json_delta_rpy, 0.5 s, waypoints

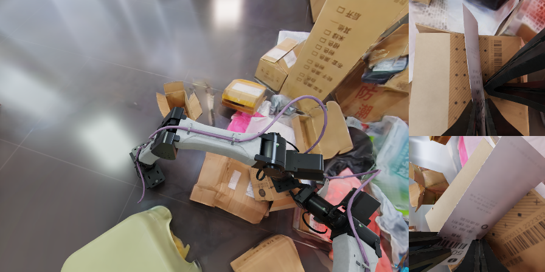R 379 -67 171, 1 83 -55, 31 -53 -79, 0. L 369 -40 198, 39 -23 -89, -33 -94 10, 7. Camera 76 -18 810, 23 36 -90, 84 -54 0

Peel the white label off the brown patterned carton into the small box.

{"right": {"position": {"x": -2.1, "y": -1.4, "z": -5.3}, "rotation": {"roll": -0.3, "pitch": 1.3, "yaw": 0.3}}, "left": {"position": {"x": 0.0, "y": -0.1, "z": -2.3}, "rotation": {"roll": 0.2, "pitch": 0.2, "yaw": 0.0}, "grip": 0.02}}
